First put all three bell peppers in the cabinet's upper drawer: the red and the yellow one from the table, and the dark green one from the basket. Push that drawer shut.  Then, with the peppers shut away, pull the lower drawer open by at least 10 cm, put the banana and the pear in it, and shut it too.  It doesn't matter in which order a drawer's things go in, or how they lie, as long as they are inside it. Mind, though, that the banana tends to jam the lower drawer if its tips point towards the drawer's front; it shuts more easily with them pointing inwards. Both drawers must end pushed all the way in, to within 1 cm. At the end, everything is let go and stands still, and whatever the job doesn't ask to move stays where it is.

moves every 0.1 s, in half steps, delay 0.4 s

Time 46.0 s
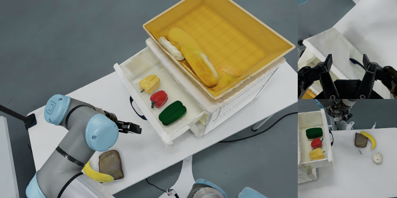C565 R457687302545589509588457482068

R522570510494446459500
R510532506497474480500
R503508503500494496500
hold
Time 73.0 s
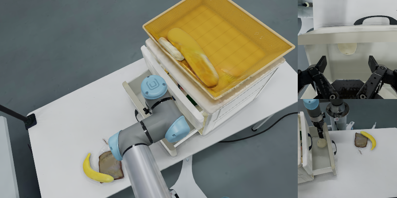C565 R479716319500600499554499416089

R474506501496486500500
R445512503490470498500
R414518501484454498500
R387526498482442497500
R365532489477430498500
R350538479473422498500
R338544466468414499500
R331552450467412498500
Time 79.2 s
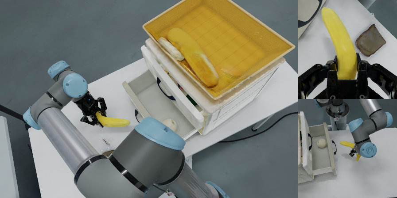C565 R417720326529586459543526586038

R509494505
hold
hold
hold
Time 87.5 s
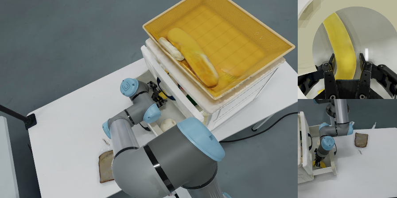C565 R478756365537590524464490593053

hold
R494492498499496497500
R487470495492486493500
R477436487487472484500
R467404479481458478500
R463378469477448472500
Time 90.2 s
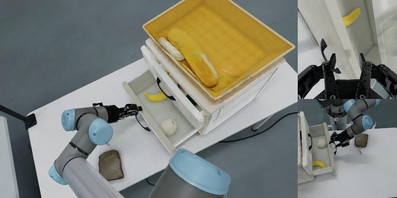C565 R448726328564568537436573478053

hold
hold
hold
R509508505500500500476
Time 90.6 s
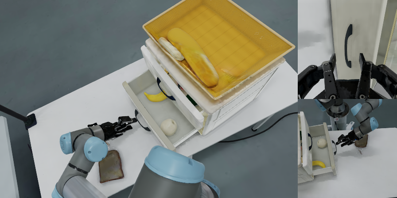C565 R445732324565564541446577465053

R515516510500500500476
R523522513500500500477
R523522513501500498493
R521520512
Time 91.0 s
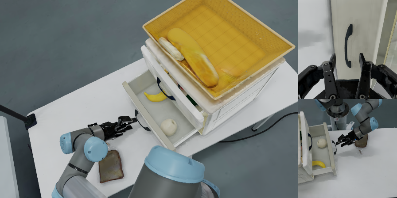C565 R445732324565564541446576465052

R521520512
R521520512
R516516508500500500488
R509510504500500500488
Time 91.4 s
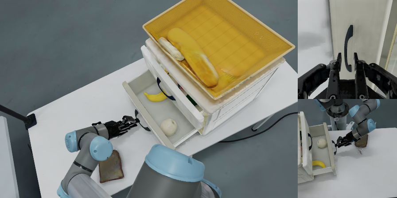C565 R449735326565564541446577465028

R504502501500500500472
R504500501500500500484
R502498501500500500485
R502498501500500500492
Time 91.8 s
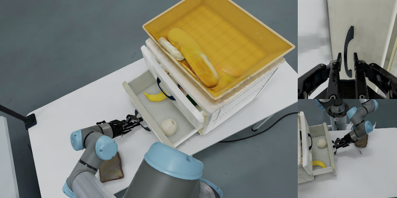C565 R452739328565564541446577466022

R512498507500500500492
R520498514500500500492
R529496520
R529496520
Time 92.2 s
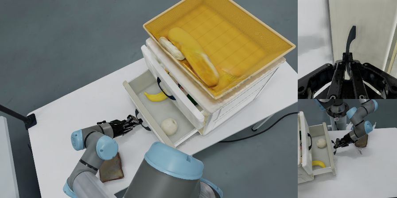C565 R452739328565564541446577466009

R529496520
R529498520
R529496520
R529496520
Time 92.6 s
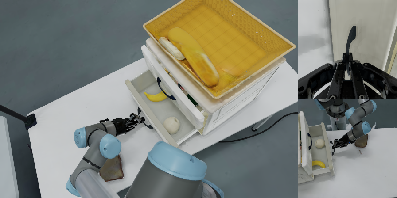C565 R456739330565564540446576465009

R527496519
R527498519
R529498520
R529498520
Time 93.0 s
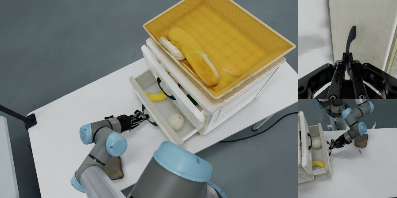C565 R461739333565564540446576465009

R529498520
R529498520
R529498520
R529498520
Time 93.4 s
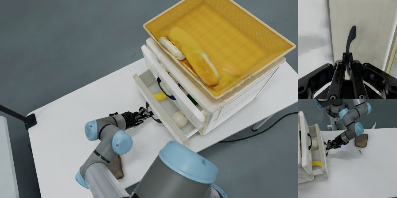C565 R466739337565565540446576465009

R529498520
R529498520
R529498520
R529498520
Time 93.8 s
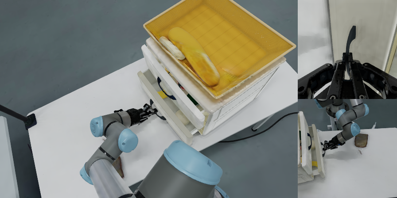C565 R471739340565565540445576465009

R529498520
R529498520
R529498520
R525498518
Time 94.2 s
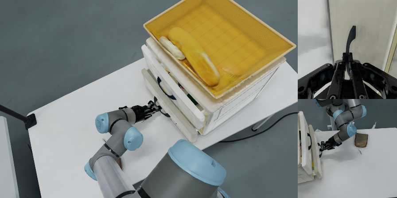C565 R475739343565565540445576465009

R522498515
R518498513
R514498509
R507498505
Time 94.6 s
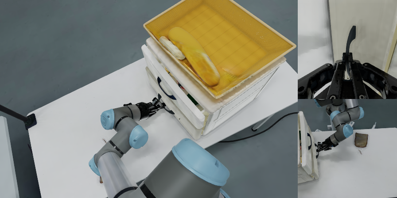C565 R481739347565565540445576465009

R504498501501500498520
R502498501501500498520
R502498501501500498520
R500502500500500500509
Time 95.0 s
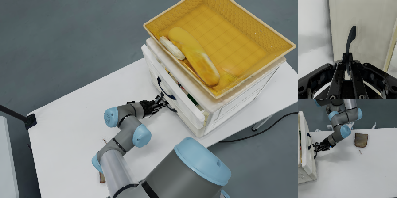C565 R483739348565565540445576465009

R491494496
R482486491
R477478487
R481482488
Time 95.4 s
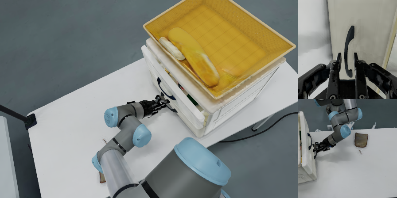C565 R484739348565564541446577465029

R481482488502500501540
R479482488502500501540
R477478487500500500540
R479478488499500502540
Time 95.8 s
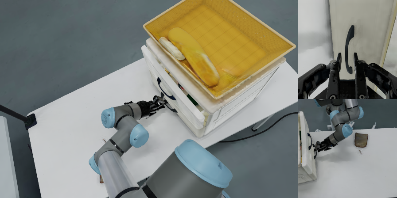C565 R481736347565564540446577465028

R486486492499500502534
R495494496500500500522
R498500499500500500510
hold
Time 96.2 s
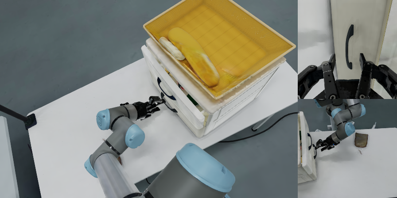C565 R477733345565564541446577466060

hold
hold
hold
R491492496
